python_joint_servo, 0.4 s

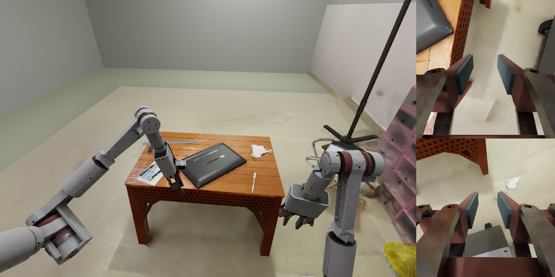R joints 133 -97 -93 -113 -15 142 13, 480 -261 97, 23 -7 -97, -32 -95 -1, 29. L joints -137 -90 135 -92 -44 110 20, 610 101 102, 4 -25 -97, -99 -17 0, 36. Torso joints 129. Base. Camera 109 -1 655, 83 0 -55, 1 -100 1
right.servo_j([2.323, -1.699, -1.624, -1.964, -0.256, 2.484, 0.230])
right.gripper.move(0.029)
left.servo_j([-2.390, -1.579, 2.353, -1.604, -0.761, 1.912, 0.357])
left.gripper.move(0.036)
torso.move(0.129)
base.move(0.000, 0.000, 0.000)

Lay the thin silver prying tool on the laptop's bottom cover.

base.move(0.020, 0.003, 0.004)
